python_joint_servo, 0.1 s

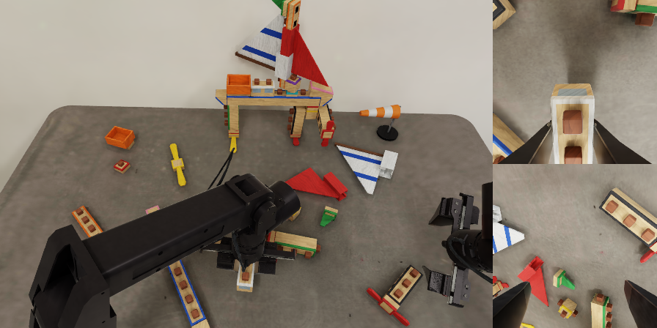R joints -7 63 61 -56 -5 98, 276 -320 183, 48 3 -88, -85 25 -46, 75. L joints -48 119 102 -72 -1 -43, 266 6 83, -2 1 -100, -9 -100 -1, 31. Camera 6 11 716, 65 0 -76, 2 -100 1
right.servo_j([-0.116, 1.108, 1.061, -0.983, -0.088, 1.713])
right.gripper.move(0.075)
left.servo_j([-0.846, 2.078, 1.775, -1.262, -0.014, -0.759])
left.gripper.move(0.031)

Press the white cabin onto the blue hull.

right.gripper.move(0.077)
left.servo_j([-0.791, 1.990, 1.697, -1.240, -0.029, -0.823])
left.gripper.move(0.000)
